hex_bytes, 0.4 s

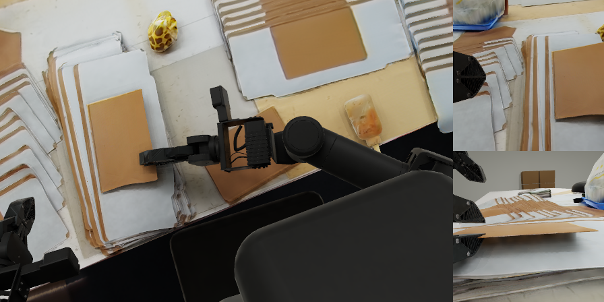R -171 808 108, -95 31 -9, 31 95 1, 15. L -388 730 11, -16 71 69, 15 71 -69, 0. Camera 871, 0 99 15, 100 0 0

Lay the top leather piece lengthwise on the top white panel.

80A8057C663A8047E8C85800800800800800800FFF
